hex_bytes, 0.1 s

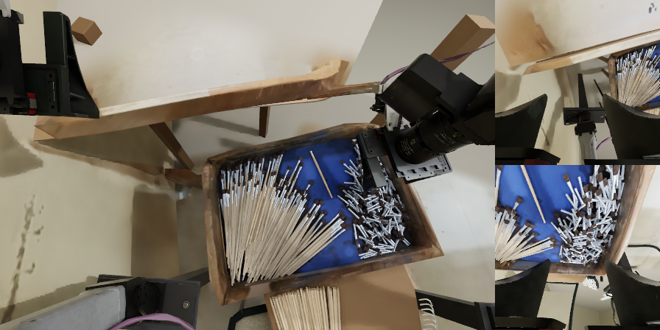R 262 458 133, -6 100 7, 98 5 19, 86. L -257 258 180, 4 88 48, 100 0 -8, 87. Camera 577, -3 94 34, 100 3 0

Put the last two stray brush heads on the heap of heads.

done
